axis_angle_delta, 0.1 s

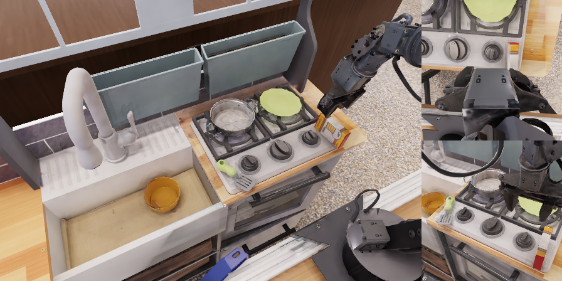R 225 -97 124, 17 3 -99, 4 -100 -2, 48. Camera 2 283 491, 54 -28 -79, -46 -89 0

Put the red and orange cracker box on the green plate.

position: -0.3 -1.5 -1.7; rotation: -0.04 -0.99 -0.12 1.8; gripper: 4.5
